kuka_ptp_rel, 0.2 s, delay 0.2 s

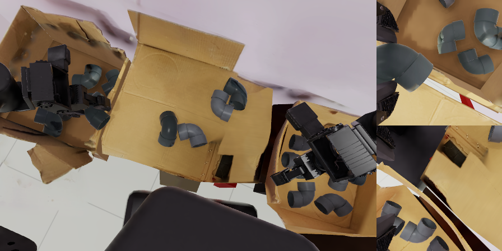R joints -82 -72 96 -124 -137 67 -50, 240 -242 158, -9 10 -99, 56 -82 -13, 80. L joints -31 71 -42 -98 142 50 62, 364 350 104, 7 -8 -99, 28 -95 10, 60. Camera 161 28 864, 24 3 -97, 11 -99 0

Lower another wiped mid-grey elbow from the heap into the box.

R: PTP_REL {A1 2.44, A2 3.96, A3 -1.05, A4 -0.62, A5 -2.11, A6 -6.06, A7 -4.94}
R: GRIP(80.2)
L: PTP_REL {A1 0.77, A2 0.89, A3 0.16, A4 1.44, A5 -0.28, A6 -0.06, A7 -0.96}
L: GRIP(18.3)
